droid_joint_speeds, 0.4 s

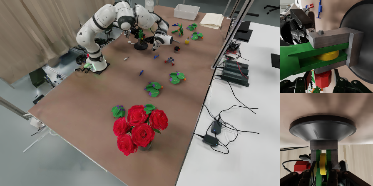R joints 23 54 25 -90 33 91 40, 215 -26 91, -94 14 -32, -15 -99 0, 28. L joints -136 44 43 -119 41 121 -41, 189 28 95, 89 18 -41, -42 5 -91, 49. Camera 859 -1159 866, -32 51 -80, 86 50 -3

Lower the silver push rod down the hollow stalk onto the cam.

[-0.02, 0.05, -0.05, 0.20, -0.03, -0.16, 0.04, 0.68, -0.11, -0.13, -0.02, 0.02, -0.04, -0.20, 0.02, 0.45]
